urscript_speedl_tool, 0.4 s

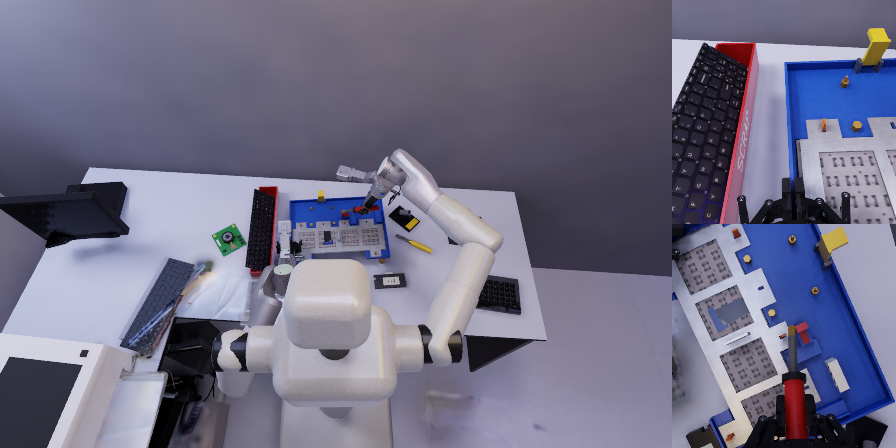R 92 1096 714, -31 94 11, 34 1 94, 19. L -173 1199 637, -6 56 83, 100 0 6, 4. Camera 1288, 0 86 51, 100 0 0

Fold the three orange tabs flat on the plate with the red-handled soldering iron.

speedl(in_tool([0.185, -0.082, 0.128, 0.13, 0.11, -0.39]), a=5) # right
rq_move(255) # right
speedl(in_tool([0.000, 0.000, 0.000, 0.00, 0.00, 0.00]), a=5) # left
rq_move(255) # left
